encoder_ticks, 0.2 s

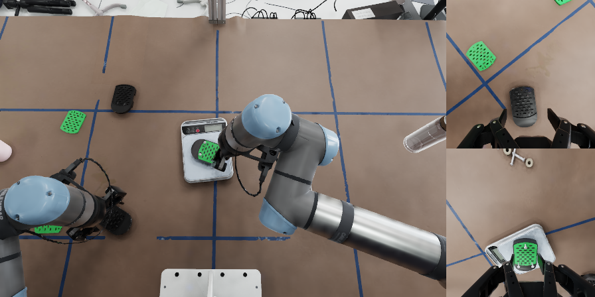R joints 28 -52 90 -69 108 186, 431 -15 84, 11 30 -95, -94 34 0, 54. L joints -18 -97 -118 -100 -101 -128, 260 279 50, 2 1 -100, 78 -62 1, 88. Camera 192 -21 786, 33 -1 -94, 0 -100 1
2370,1459,3075,1260,3273,4163,54,1838,946,706,916,895,589,88

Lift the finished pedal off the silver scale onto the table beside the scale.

2371,1610,2965,996,3287,4093,87,1830,965,705,891,875,499,88
